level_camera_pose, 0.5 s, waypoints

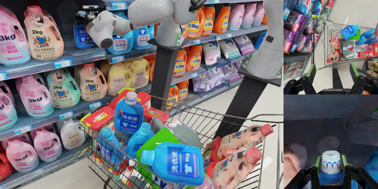R -341 324 1184, -55 -17 81, 83 0 56, 53. L 520 50 504, -27 88 -40, -84 -2 54, 88. Camera 1454, 5 61 79, 100 -8 0
R415581546445483581583500556053 L630512376473588460416498554088

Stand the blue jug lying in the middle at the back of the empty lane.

R389574576458471586590500544012
